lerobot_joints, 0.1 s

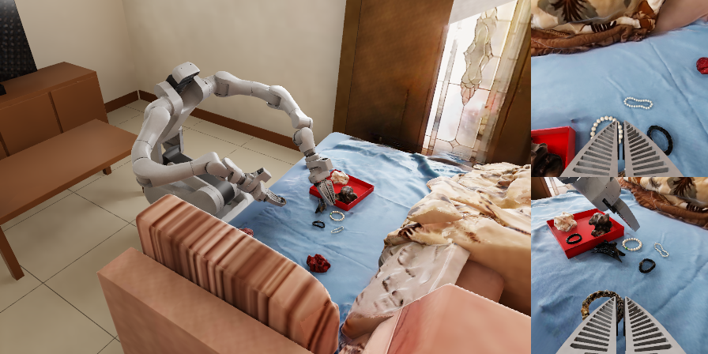R joints -5 -61 -55 -122 77 -47 -10, 569 -38 107, 52 53 -67, 71 -70 -1, 9. L joints -27 37 84 -75 -102 42 28, 761 104 103, 61 -19 -77, -30 -95 0, 6. Camera 1319 -1300 1257, -46 69 -56, 83 55 0
{"right_j1.pos": -4.9, "right_j2.pos": -61.3, "right_j3.pos": -54.8, "right_j4.pos": -121.7, "right_j5.pos": 76.9, "right_j6.pos": -47.1, "right_j7.pos": -10.1, "right_grip.pos": 8, "left_j1.pos": -27.4, "left_j2.pos": 36.6, "left_j3.pos": 84.3, "left_j4.pos": -74.6, "left_j5.pos": -102.4, "left_j6.pos": 41.7, "left_j7.pos": 28.4, "left_grip.pos": 5}

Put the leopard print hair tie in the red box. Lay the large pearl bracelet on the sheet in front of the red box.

{"right_j1.pos": -4.9, "right_j2.pos": -61.3, "right_j3.pos": -54.7, "right_j4.pos": -121.8, "right_j5.pos": 77.1, "right_j6.pos": -47.3, "right_j7.pos": -10.3, "right_grip.pos": 6, "left_j1.pos": -27.3, "left_j2.pos": 36.7, "left_j3.pos": 84.3, "left_j4.pos": -74.7, "left_j5.pos": -102.4, "left_j6.pos": 41.6, "left_j7.pos": 28.5, "left_grip.pos": 7}
